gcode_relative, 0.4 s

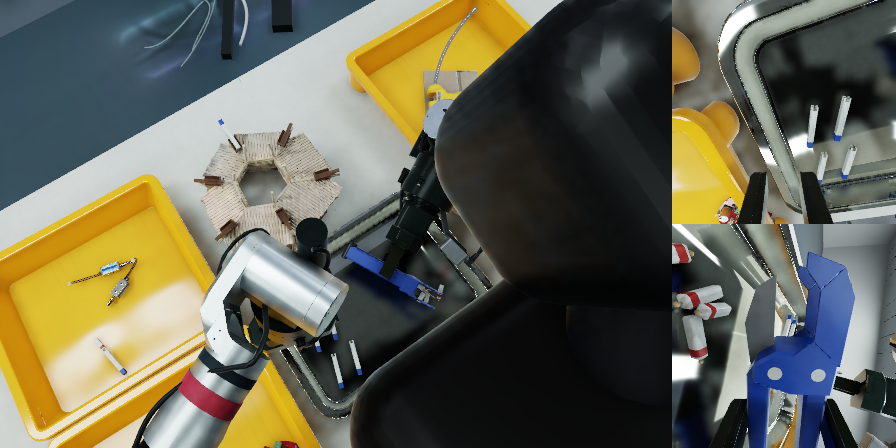R 222 -38 53, -41 84 -35, -16 32 94, 45. L 219 143 85, -6 7 -100, -27 -96 -5, 19. Camera 89 156 891, 28 -19 -94, -57 -82 0

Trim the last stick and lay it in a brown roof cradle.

T1 G91 G1 X0.0 Y0.0 Z0.0 A0.0 B0.0 C0.0 S43.1
T2 G91 G1 X26.4 Y11.4 Z26.7 A1.9 B0.0 C2.6 S20.0
